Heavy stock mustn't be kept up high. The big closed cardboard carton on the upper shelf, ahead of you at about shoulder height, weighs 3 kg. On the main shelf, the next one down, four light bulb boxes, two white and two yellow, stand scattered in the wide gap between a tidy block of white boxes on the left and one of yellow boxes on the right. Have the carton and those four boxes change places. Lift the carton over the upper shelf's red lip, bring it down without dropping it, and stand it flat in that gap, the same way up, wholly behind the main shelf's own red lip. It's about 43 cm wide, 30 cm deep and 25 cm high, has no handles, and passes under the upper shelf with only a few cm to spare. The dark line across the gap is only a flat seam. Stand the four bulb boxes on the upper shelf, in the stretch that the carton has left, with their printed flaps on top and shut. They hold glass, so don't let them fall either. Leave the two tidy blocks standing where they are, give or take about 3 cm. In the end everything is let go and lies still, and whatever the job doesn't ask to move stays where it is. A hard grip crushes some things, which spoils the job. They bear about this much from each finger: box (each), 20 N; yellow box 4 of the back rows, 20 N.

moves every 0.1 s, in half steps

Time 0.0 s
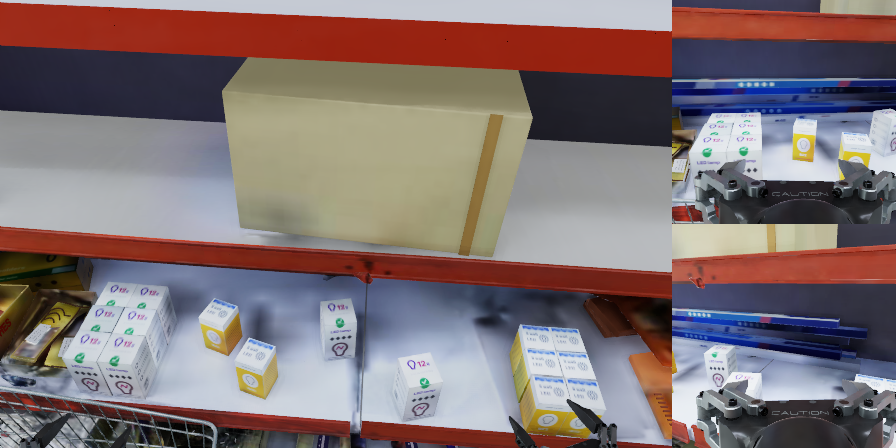C539 R578674357471525593596502529102e596683201 L414680355521529593598498479101e400675196

R486508507 L517506513
R475516515 L534512526500504500500
R455524525500502500500e525492515 L562518541502508500495e452492545
R446530529e533492522 L571524550502508500500e441492561
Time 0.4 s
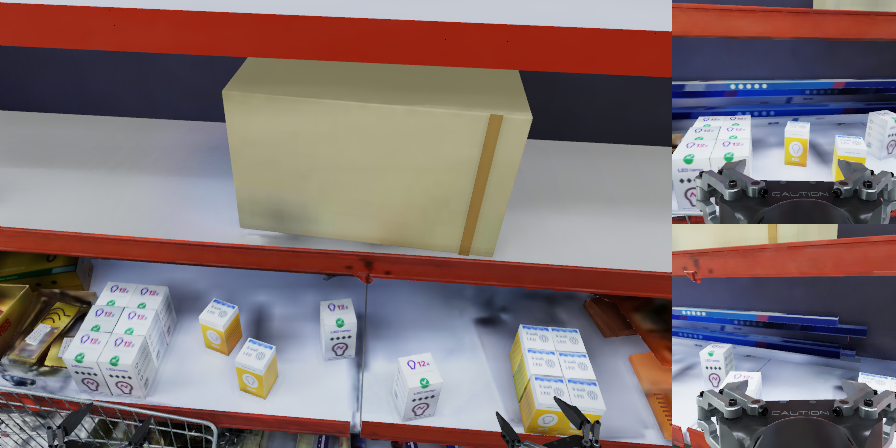C539 R573678361474525593596501527102e599684204 L423683362523528593597499477099e395676204

R424542532498500498493 L591534559500512500493
R420546541498504498493 L598534569500510500495
R412544541498502500492 L602538570500510500493
R412546543498502502500e510532568 L604540570500512500495e478532615
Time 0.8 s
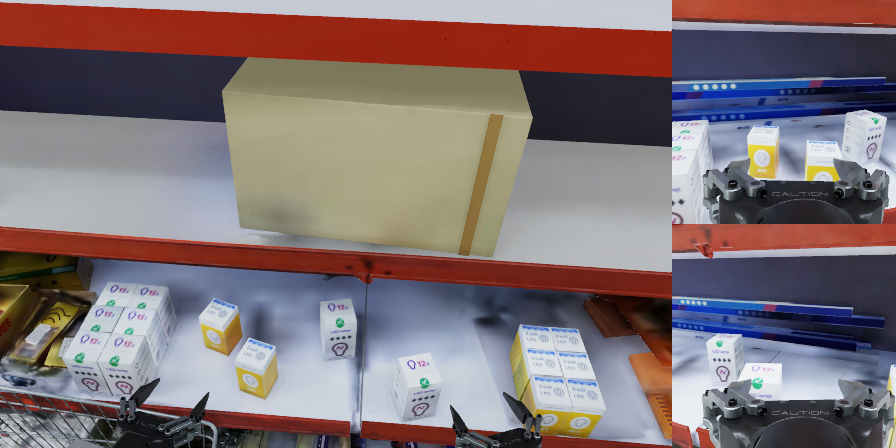C539 R560687368477526594597500524095e600689212 L440688374529527592596499471092e388681221

R426542538500502502500e512526563 L592538563500510502493e490528605
R434538532500502500500 L579534558500510502500
R451530527 L563528545500508500500
R459522520e496518540 L546524533
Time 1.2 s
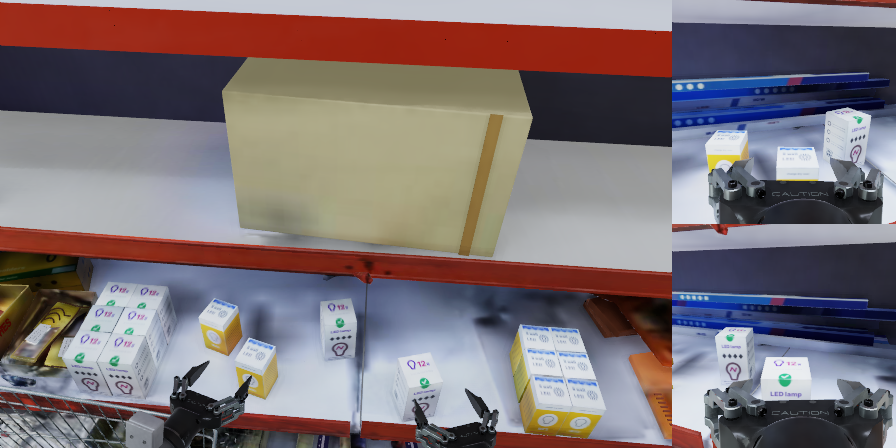C539 R547695375479526594598500522093e599695223 L458694387535526590593500464085e389688240

R481512511e507504526 L525514517
R492504504 L506506504e497496510
Le490492503
hold
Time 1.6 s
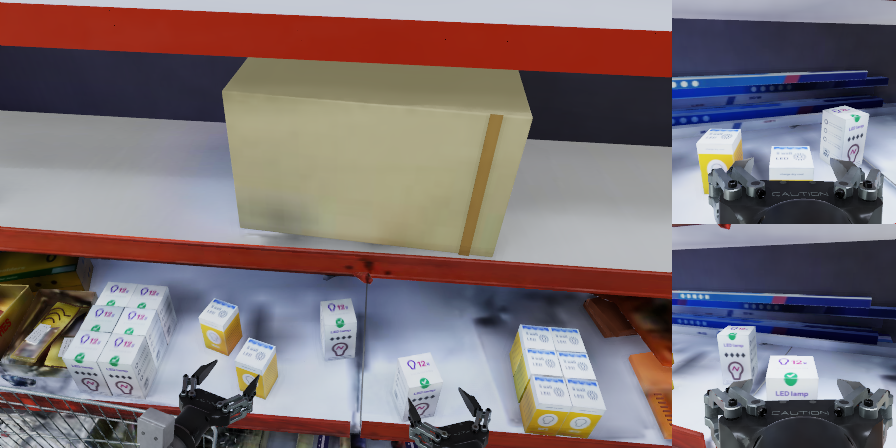C539 R545696376479526594598500522093e600695226 L460695388535526590593500464085e390689243

hold
hold
R495520520506500500500 L509522522506500498500
R490540543512500501500 L516544541514500495500
R485562557514500505494 L521570553516500493494
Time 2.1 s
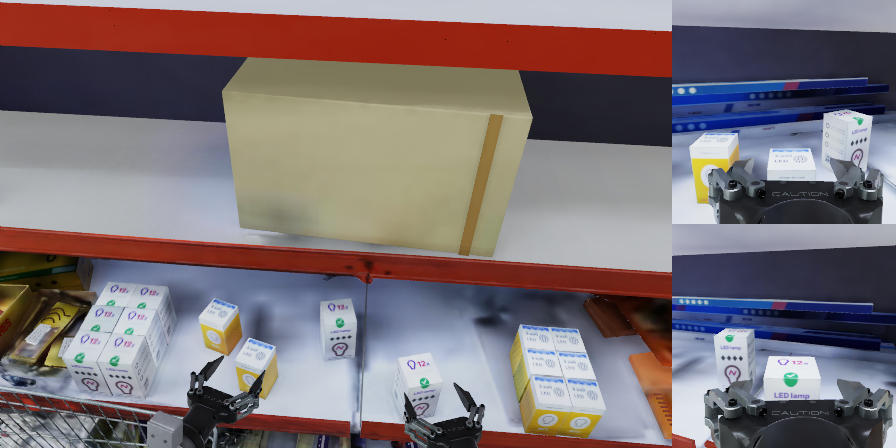C539 R544699382479519596598500522093e598697229 L462700394536518592593500463084e393693246

R486564565518502505494 L521574559516500491494
R487558559514500503487 L519564555512500493487
R489548549510500503487 L515552547510500495487
R498522528506500502487 L507528526506500498487
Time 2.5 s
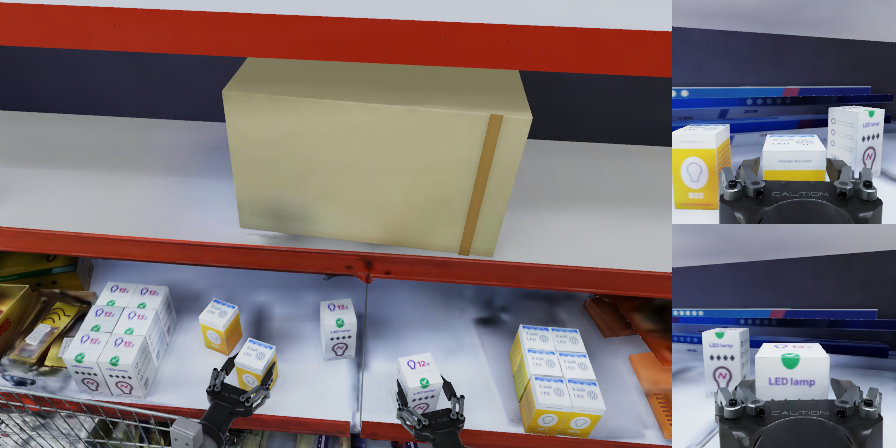C539 R542708393479508597598500521078e593702235 L466710404537507593593500463069e401699252

R496512508500500500487 L500518506498500500487
R500500500500500500487 L500502500500500500487
R498498500500500500487 L500498500500500500487
R498500500500500500487 L500498500500500500491
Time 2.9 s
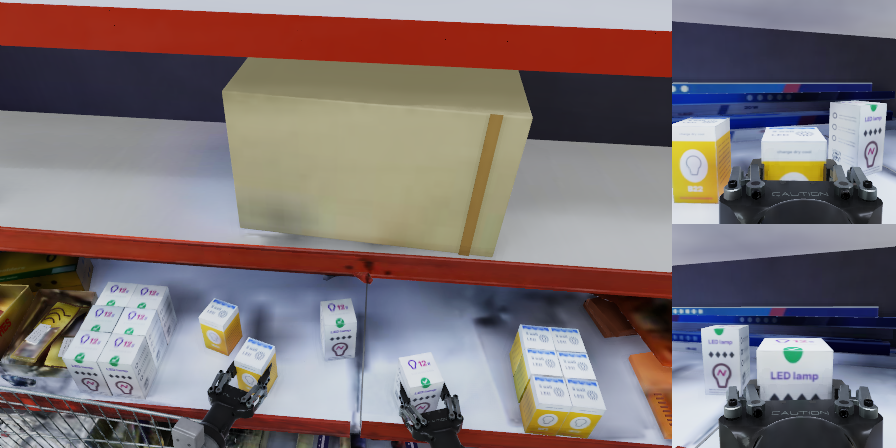C539 R541709393479508597598500521063e592703236 L466711404537508593593500463054e402699253

R498500500500500500491 L500498500500500500495
R498500500500500500494
R498500500500500500494
R500478500500500500494 L500480500500500500506
R500456500500500500504 L500464500
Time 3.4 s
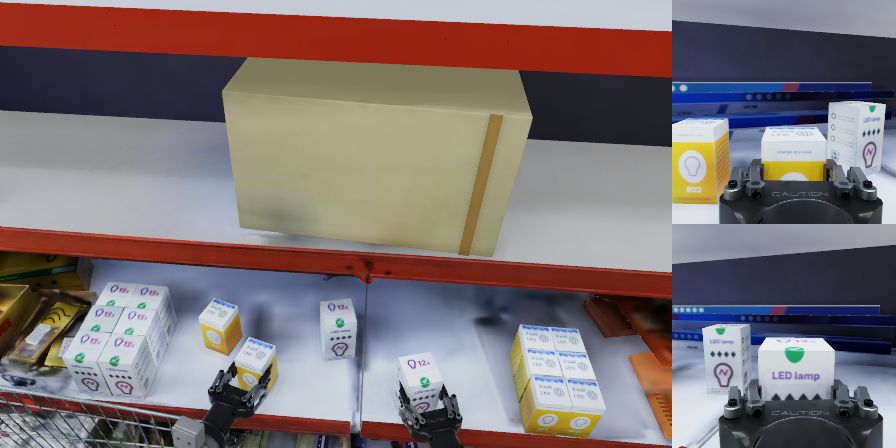C539 R541708393479510597598500521061e592703236 L467709404537509593593500463054e401699252

R502418500 L492436494
R504396502 L487422489504498498500
R502372502 L479406477508498498500
R502362500 L472402466506500498500
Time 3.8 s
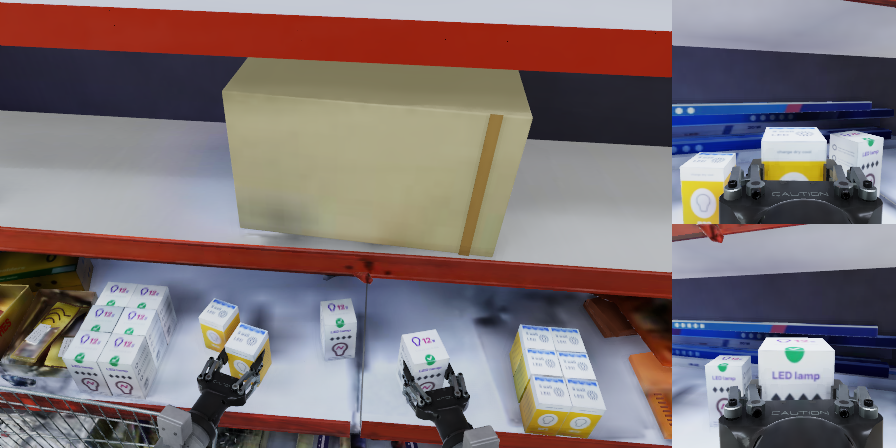C539 R541689393479511597598500521061e594702239 L463694401536506593593499464054e397696250

R521376489508500502500 L466392462508500500500
R543400480510500501500 L466386462510500497500e474478467
R574430464512502501500 L468388466508498498500e480482473
R595434453516504501500 L466384472508498498500
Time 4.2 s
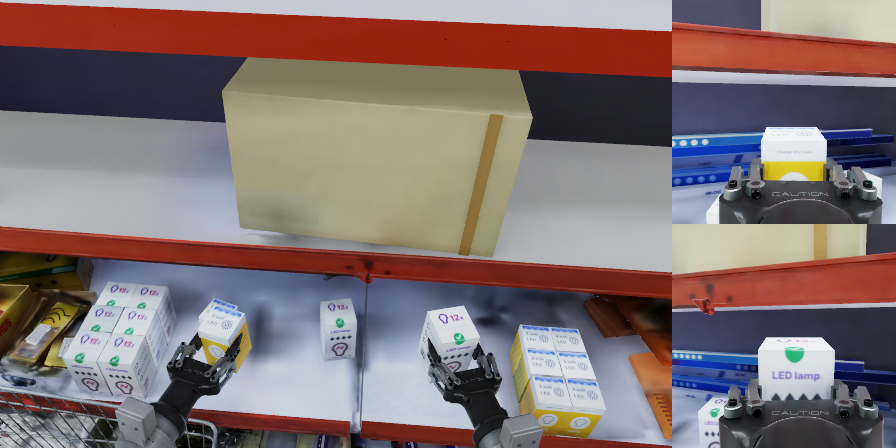C539 R552670388479503598598501521061e599698236 L456672394535501594594499465054e391691245

R604428456516504501500 L469380480510500497500
R598410462516504501500 L467384486508498500500
R589392475518504501500 L470384494508498500500
R577384486518502501500 L470378500510498499500
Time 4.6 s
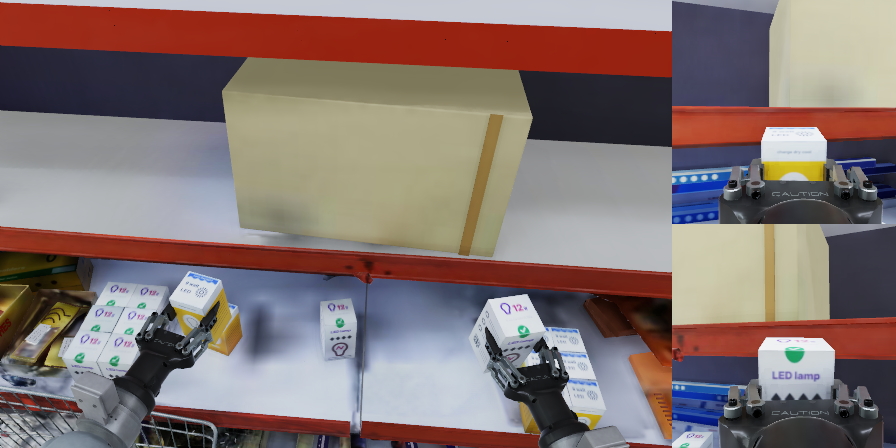C539 R570652382481491598598501519061e604692226 L449649392535496594594499465054e387687247

R574378490518502501500 L466382502508498498500
R572376492518504501500 L466382502508498498500
R572374494518504501500e514500537 L466382506510498499500
R572374494518504501500 L467384512510498499500e456444543
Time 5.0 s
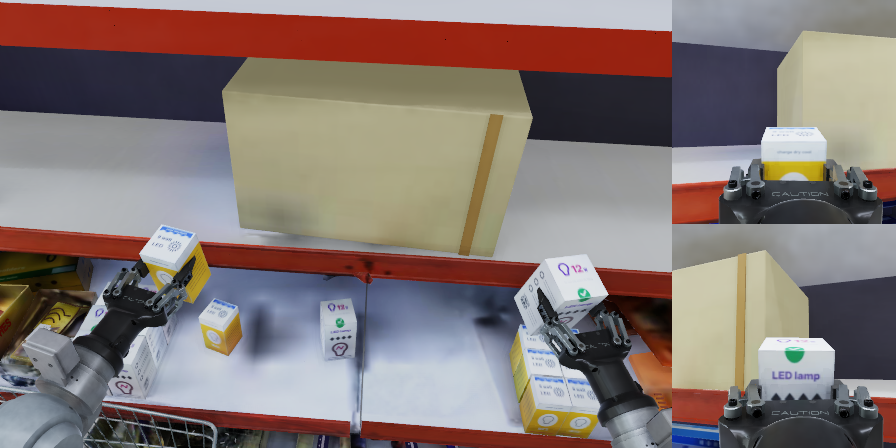C539 R584628380483480596598501518061e608691232 L443625393534490594594499466054e384683257

R575386516516506501500 L464408538504496498500e451428553
R572400538514506501500 L465432560500492500500
R566438578498510500500 L469470590494488502500
R558470609484512501500 L474490608490488503500e497454592
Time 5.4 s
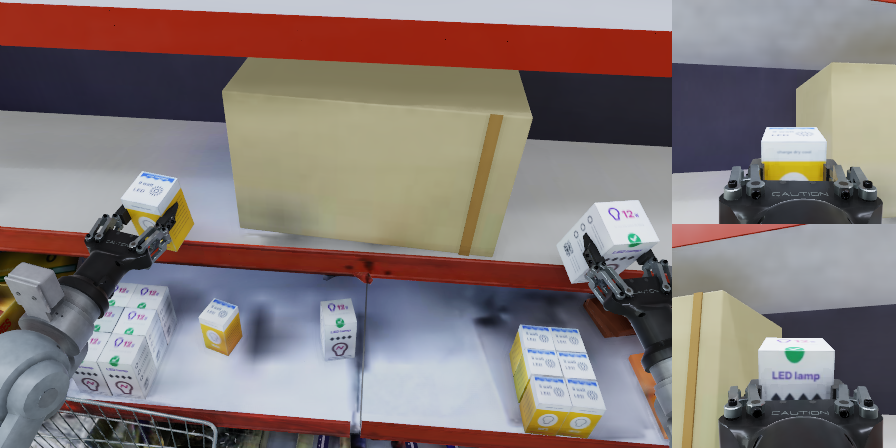C539 R598612392488477597599501512061e616685248 L438612406529491595596500471054e379672272

R545488622482512499500e570414596 L479508617488488501500e505454590
R543496628484512499500e559408593 L475514620488486503500
R541506630482512497500 L481518619488486501500
R543506632482514499500 L481514619490486501500
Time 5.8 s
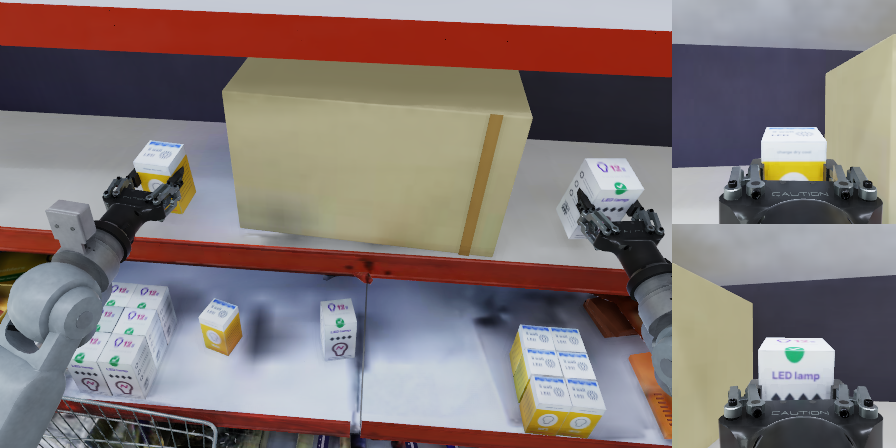C539 R605613414495489599600501505061e626671266 L434613427521498598598499479054e383666289

R545500630484514499500 L479514619490488501500e528452579
R543500632484512501500e484442615 L479516617488488501500e526442575
R541500624484512501500e480438607 L476518604488488503500
R545498616484512499500 L483520593490490501500
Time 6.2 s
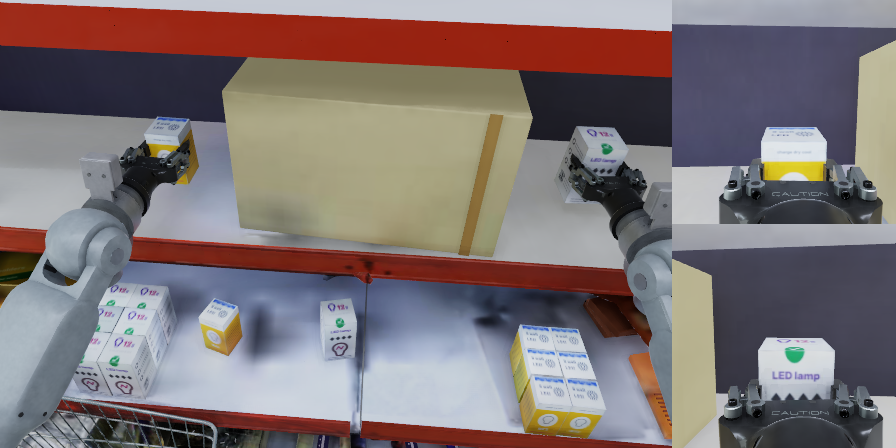C539 R613614444505503600600500495061e622660290 L431614452512505599599500488054e391657305

R533514588488508501500 L486534567494492500500
R526528563490508503500 L488544545496494500500e505482514
R518542533494504500500 L493550522e490488497
R507546512e511494487 L492544506
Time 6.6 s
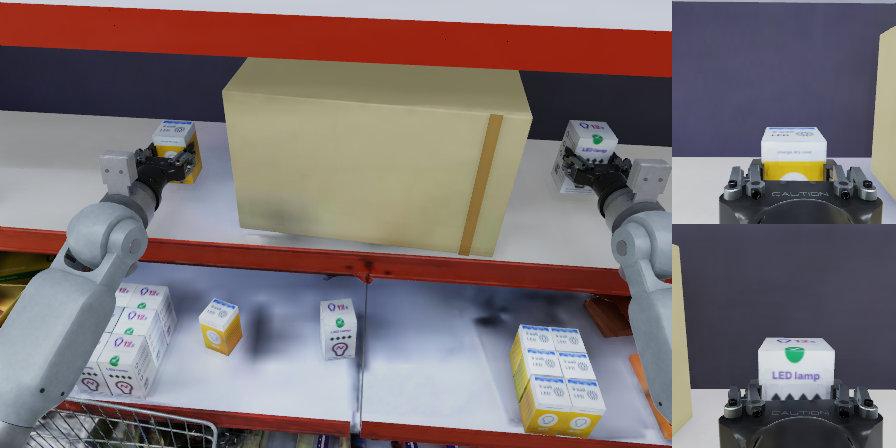C539 R616620455508508599600500492061e618656300 L430622460509507599600499491054e393654309

R506532502e515494483 L494528502
R506512500 L498514502
hold
hold
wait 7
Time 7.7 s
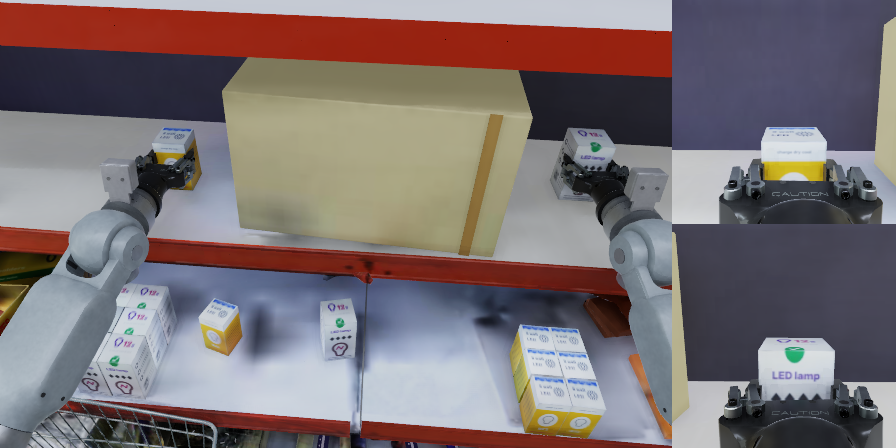C539 R617623455508509599600500492061e619655298 L429624460509508599600499491054e393655308

R500500500500500500529 L500500500500500500530
R500500500500500500529 L500498500500500500530
R499500478500500500522 L499498486500500500522
R498500458500500500507 L496500470498500500506e473490477
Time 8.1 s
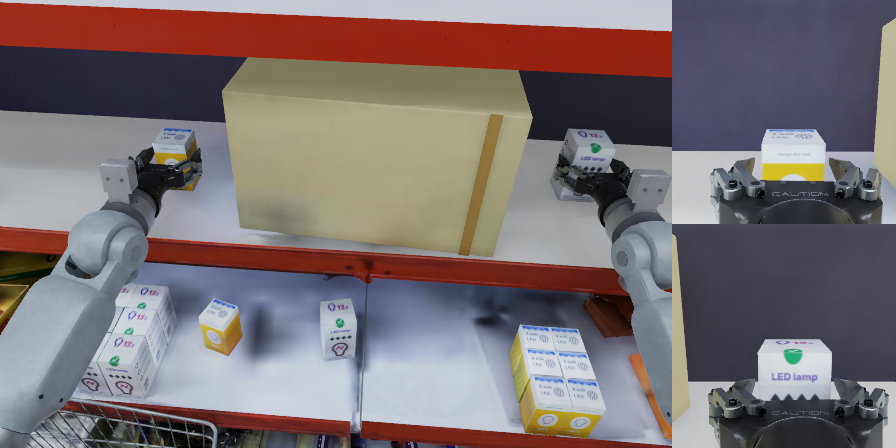C539 R618623452509509599600500491088e621656295 L429624458509508599600499491083e391655307

R490496430e542492436 L495498454e462490464
R481496411e551486417 L497494444
R466496392510506495500 L506498430502500502500
R451498381520510495500 L505496418
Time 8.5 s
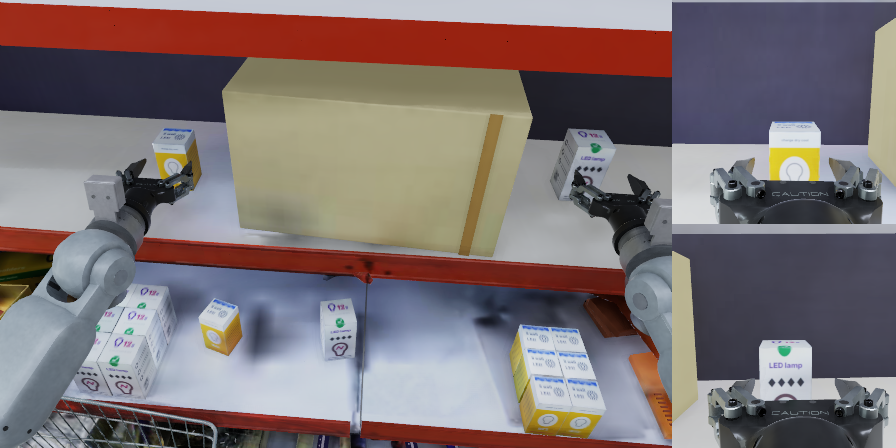C539 R616620433514503599599501486089e630654279 L428624446508508599600500492083e384655299

R435506375520508493500 L517492407508494500500
R437502373520510493500 L523488403512488501500
R435502373522512493500 L538494400512490501500e475506453
R435504373522512493500 L532488400512490501500e478502457
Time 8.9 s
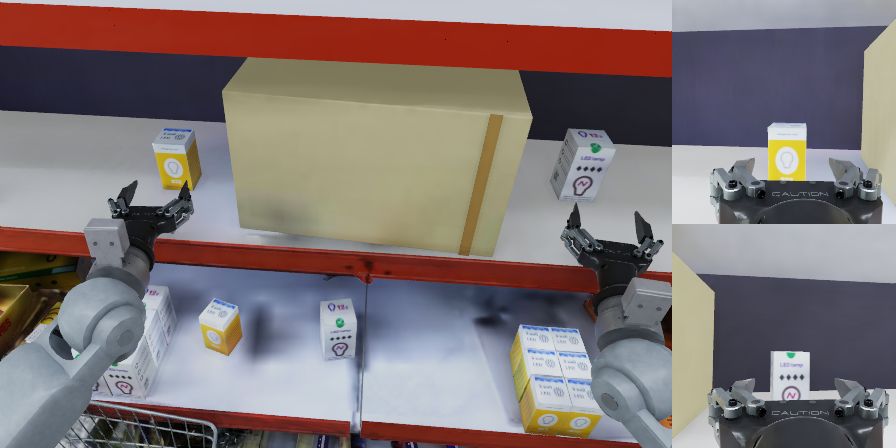C539 R607619407525485596597499474089e635653261 L430622427498500600600500502083e379658289

R433516378522510495500 L534496400510490501500
R431522384522512495500e492534460 L534496400512490499500
R427562414506502498500e488542467 L531500404512488501500
R427590442492490502500 L529512408512488501500
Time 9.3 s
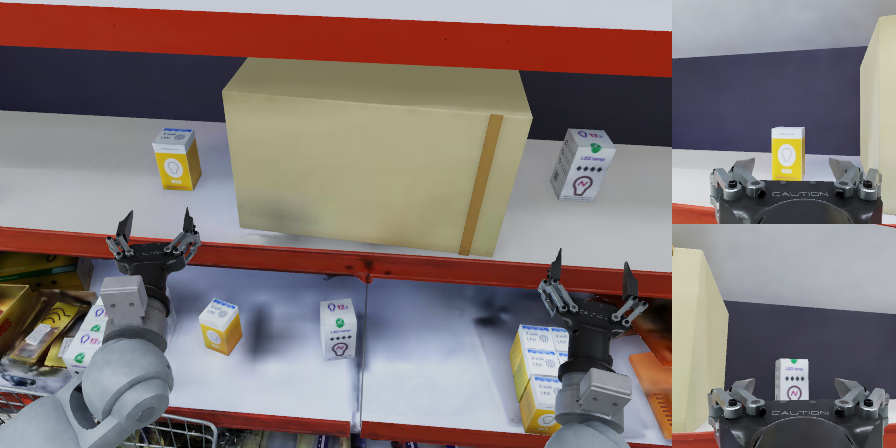C539 R594625386530474592595500469089e635656252 L434622408487491599599500513083e377661282

R434612474484486501500 L528538426504498502500
R436624496480486501500 L525558443496508502500e483508445
R430626508480486503500e470570494 L510574463490514503500e472490429
R425620514480484503500e464578498 L507586480486520501500
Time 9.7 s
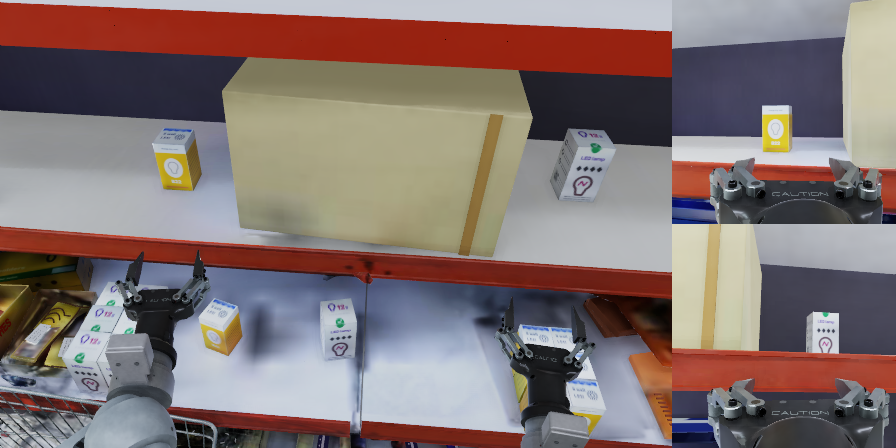C539 R580648385520485597598497480089e631664250 L439635398494494600600501506083e373661271

R415608523480484503500 L498592494486520503500
R407594529480486503500 L496596502486518503500
R394578536482486503500 L491602511484518503500
R388566538484486503500 L491604517482518503500
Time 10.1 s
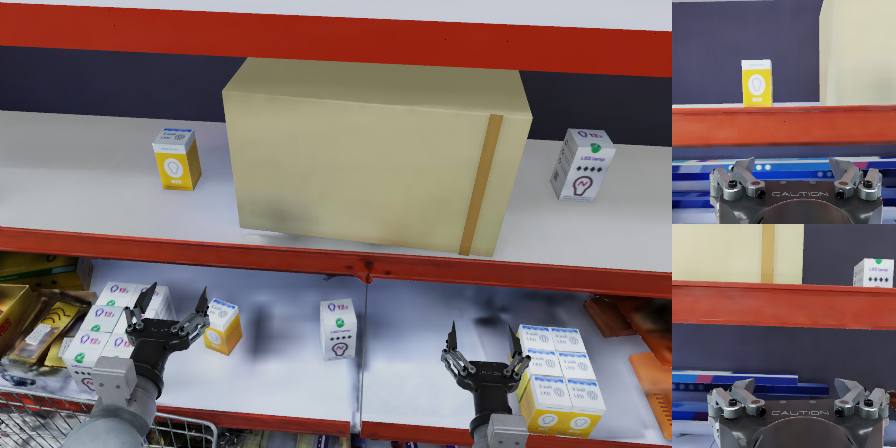C539 R561667391510499599599496490089e621680257 L439654398510504599599502490083e368653261

R384562541484484503500 L487600525484516503500e499502482
R384560543482484501500e421570553 L490600531484518503500e503518490
R386562542482486501500e417564553 L488596537486518501500
R386562540482486503500 L486590541486516501500
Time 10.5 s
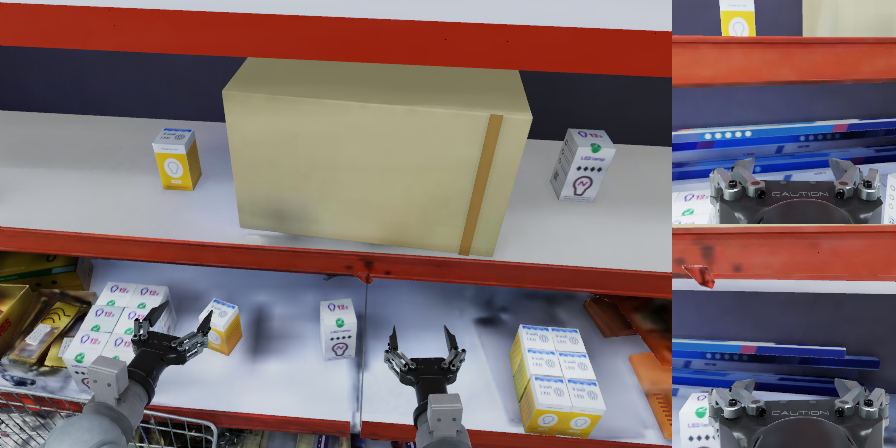C539 R537679399499512599600497501089e606693268 L439674405525515596597502475083e368655259

R386562540482486503500 L488590541486514503500
R386560542484486503500 L488584541486514503500
R398556538486486501500 L490574535488512501500
R412552533486488501500 L488562529490510501500
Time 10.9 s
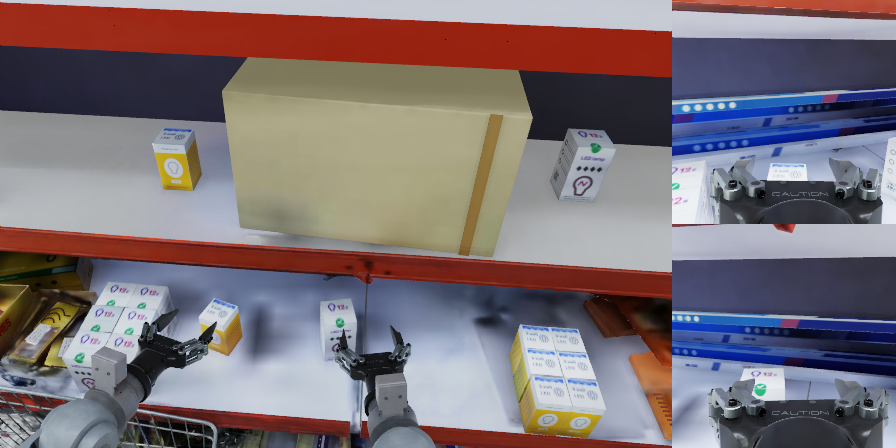C539 R516691407490522597599499511089e593698279 L438689412535523591593500464083e371660264

R433540524488492501500 L493550520492508502500
R447530517492494500500 L493540518494506502500e513524513
R472518510 L499524510e510518505
R488508503e501496510 L494508504
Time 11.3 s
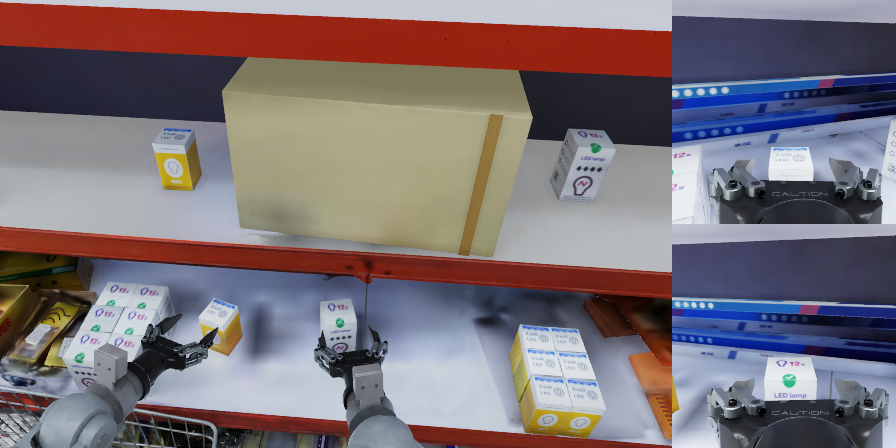C539 R507695411486527595599500514089e587699284 L438695415538526589592500460083e373664266

R496504498e506494506
hold
R498502498
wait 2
R495522520506498502500 L509522520502500498500
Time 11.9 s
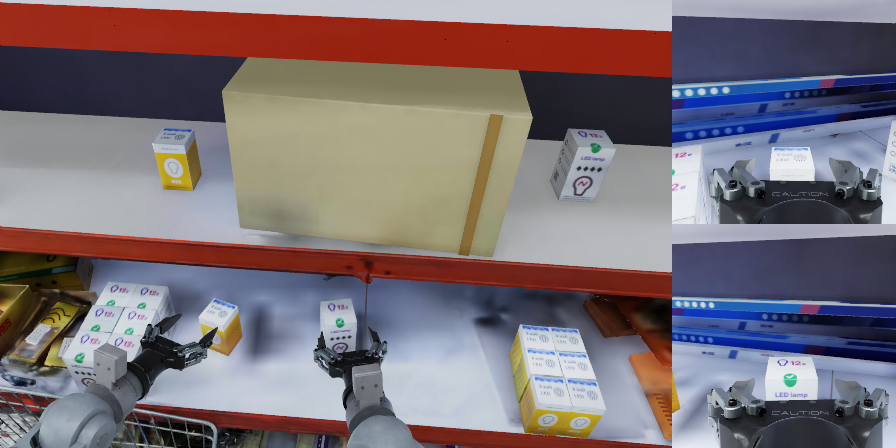C539 R507695411486525596599501515089e587698285 L438695415538526589592500460083e374665267

R492542542514498501500 L518544539504500498500
R495564558516500499494 L525562553504500498494
R492566565518500501494 L523564559506500498494
R493556558514500501487 L519554555506498496487
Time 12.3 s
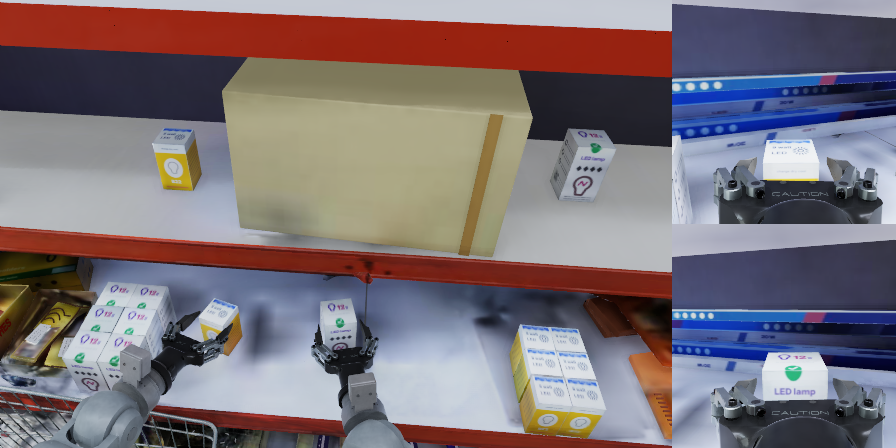C539 R505703421484513598599501516085e584698287 L443704424540521589591500460079e381674274

R497548550510500499487 L515544545502498498487
R500522530506500500487 L505522526502500500487
R501512510500500500487 L501506510500500500487e510512503
R498500500500500500487 L498504502500498500487
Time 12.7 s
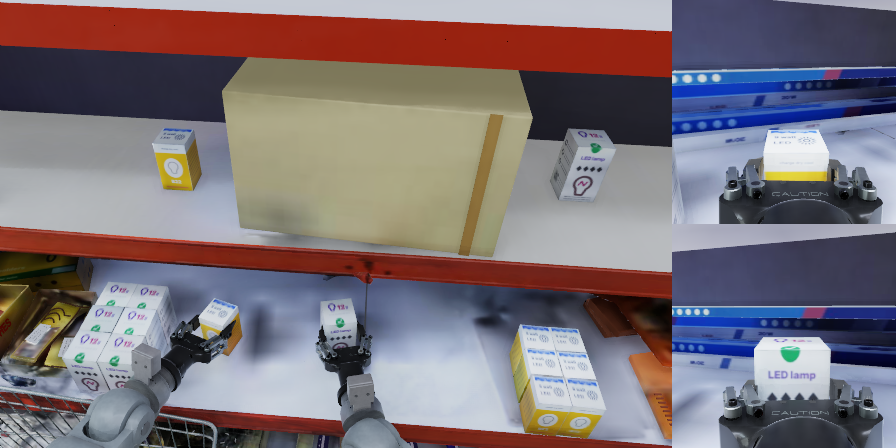C539 R505710427484509598599500516066e581699289 L444710430539520590592500460059e386678279

R498496500500500500487 L502498500500500500488
R498498500500500500492 L502500500500500500492
R498498500502500500495 L502498500500500500495
R498498500502500500495 L500500500500500500495
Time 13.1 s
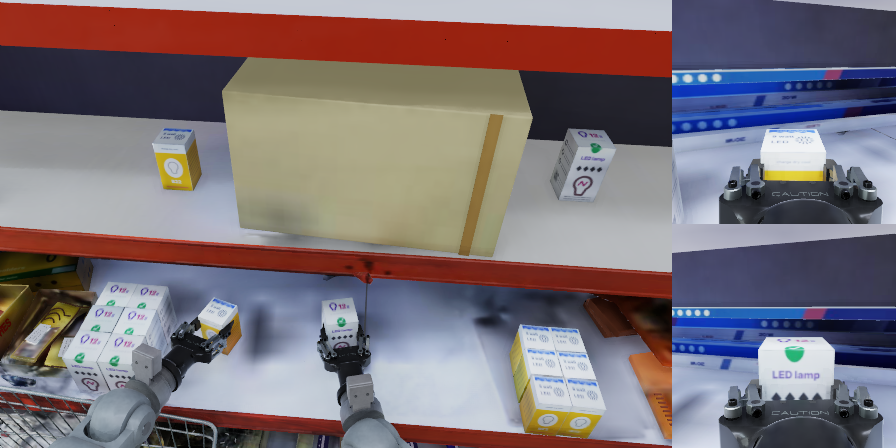C539 R505709427484508598599500516061e581699289 L444710430539520590592500460054e386679279

R500500500500500500495 L502500500500500500495
R500498500500500500505 L500500500500500500505
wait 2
R502478500 L500484500
R502456498 L500468498
R521432479504504502500 L497444490504498500500
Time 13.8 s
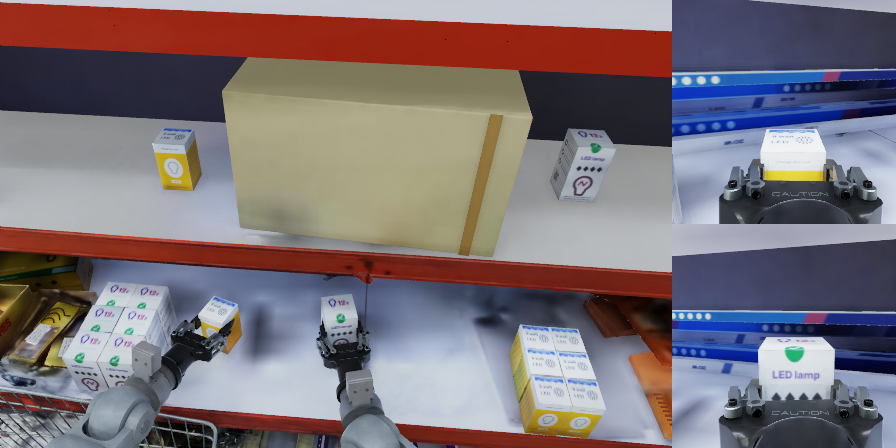C539 R505704426485508599599500515061e583698289 L445707429539520590592500461054e385677277

R536422460506506502500 L495430482506496500500
R552426431508508500500 L496428456506492500500
R563424414510510499500 L494426436510488497500
R567426404510512499500 L502422422512488497500e470484432
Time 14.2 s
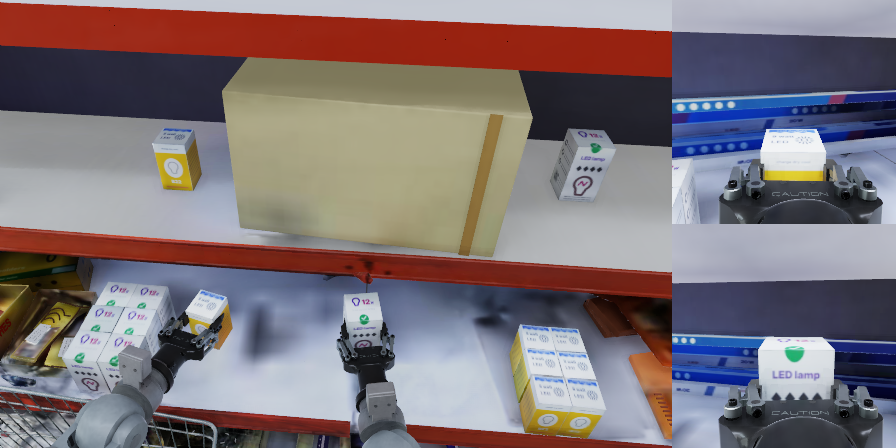C539 R517689413493503600600498507061e593697280 L442693420531515594595501468054e379673269

R567422404510512501500e544504423 L501418418512486497500e472482433
R567424406510510501500e542500422 L499414418512486499500
R571426406510512501500 L502414420514488499500
R575420416512512499500 L502410426514486497500
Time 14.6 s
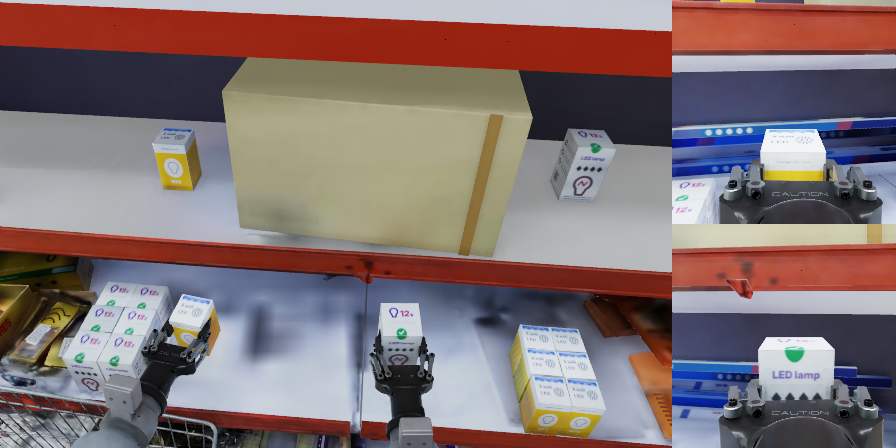C539 R532674394502495600600498498061e602696266 L440678404519507598598502480054e373667257

R578416424512512499500 L500408432512486497500
R587408443512514499500 L503396446514486499500
R588404457510512499500 L502392458514486499500e501502488
R595400475510512499500e538468468 L505388474512486497500e512524505
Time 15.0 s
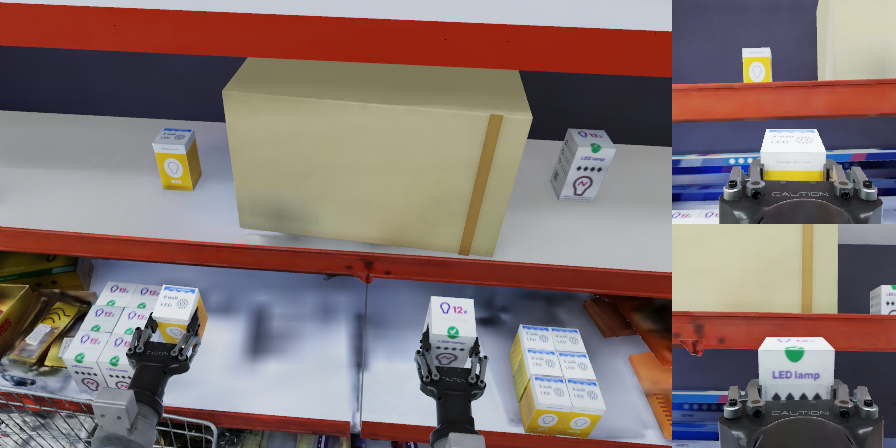C539 R550656384511488599599498488061e613689258 L439658394508499600600503492054e372665254

R597398485512514497500e532472472 L501384486512486497500
R598400489512514497500 L502380494514486497500
R598398489512512499500 L502384498514484497500e535548556
R598396489512514499500 L502386500514486497500e542550570
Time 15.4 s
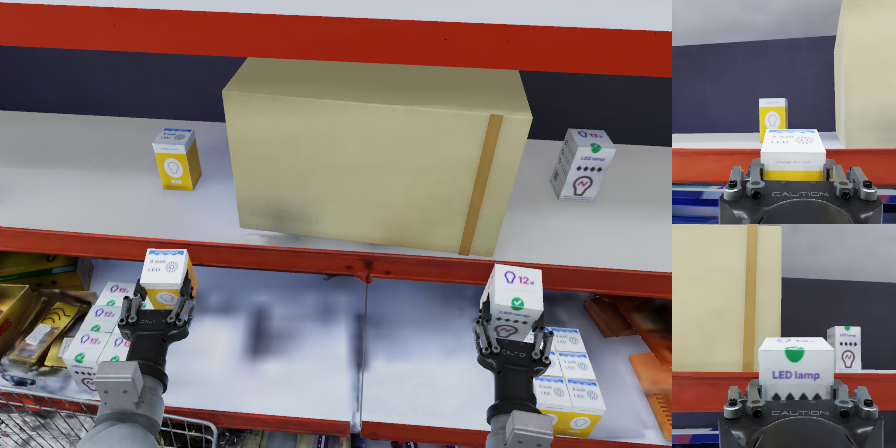C539 R570636382521481596598499479061e620681254 L438635393496491600600502504054e377672264

R598396489512514497500e527468482 L500384500514486497500
R600400492512514497500e521474485 L493396514514484497500
R602402496512514497500 L494410530512484497500
R596422533502508500500 L485444561494498498500
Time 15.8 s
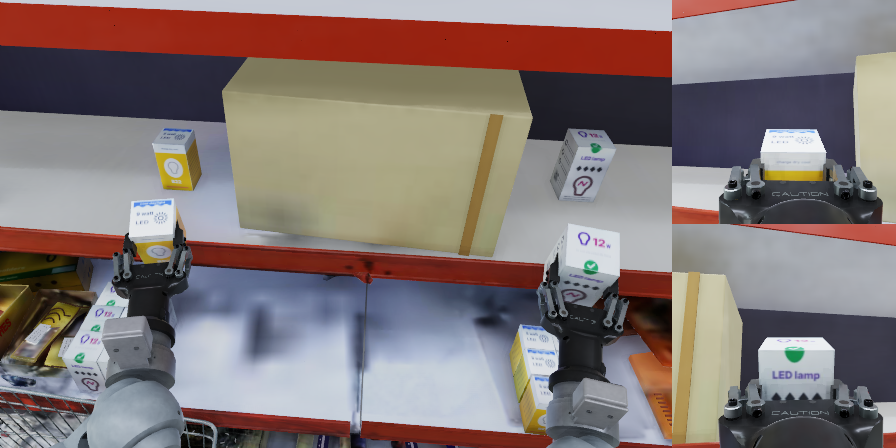C539 R590617382528475593596500471061e625675253 L438615398487485598599500513054e385676280

R590442565492500500500 L482466579478514499500e479434553
R581466596486494503500 L461482592474514499500e466420538
R571488616480488503500 L458496603476512501500
R563504627474486505500 L462516608474512499500
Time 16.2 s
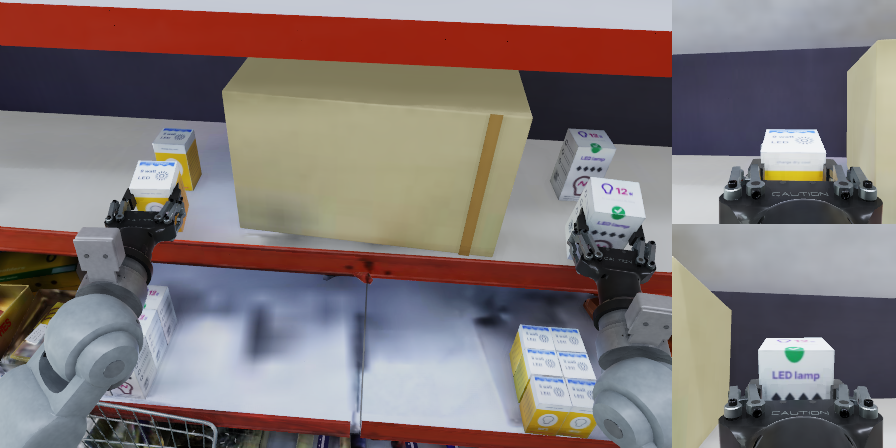C539 R602612402520488597598499479061e629666262 L434612416499502600600502501054e382663290

R565506627474488505500 L460514604476512497500e494438540
R559504619478488505500e510440570 L465514592478510497500e488430533
R558506613478490505500e506440570 L462518580478508499500
R549518585484494503500 L475532555486504499500
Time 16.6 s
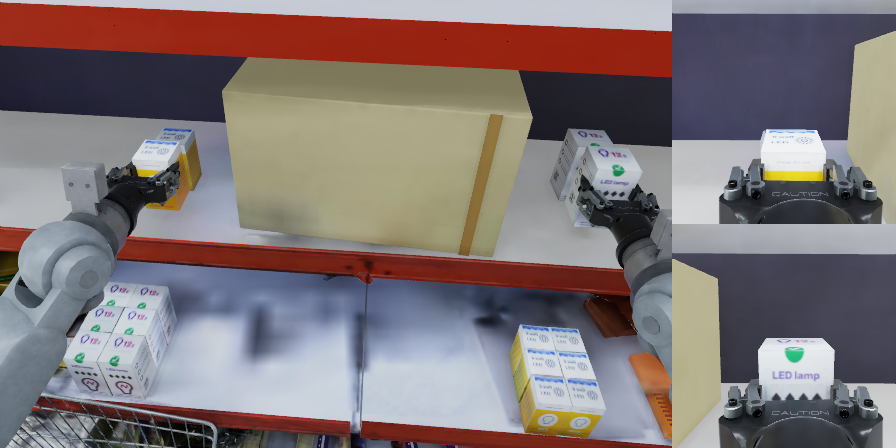C539 R612614426511504599599499489061e631656275 L429615433508517598600500491054e381651296

R538530562488494503500 L474542536492500500500
R516550533492496502500e506482502 L491550519e481476483
R513550511e513484483 L492542508e477472477
R506534502 L492524500
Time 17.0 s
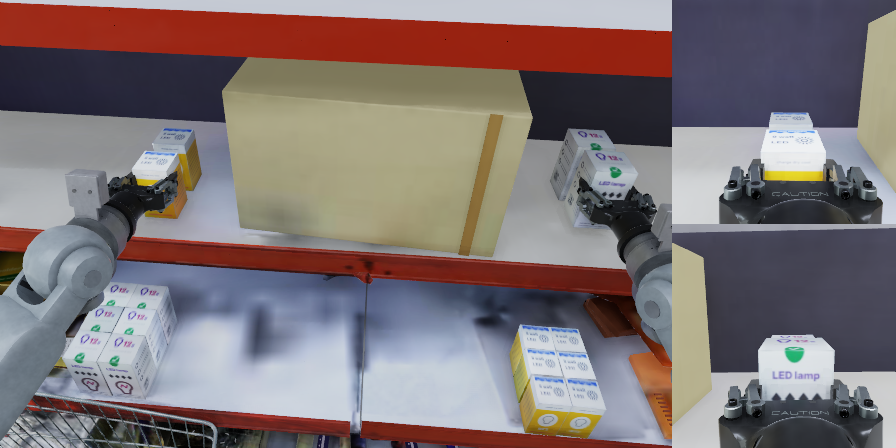C539 R615622432509508599600501491061e631653277 L427623437509520598600500491054e378648295

R502516500 L500508500
hold
hold
R502498500500500500529 L500500500500500500530
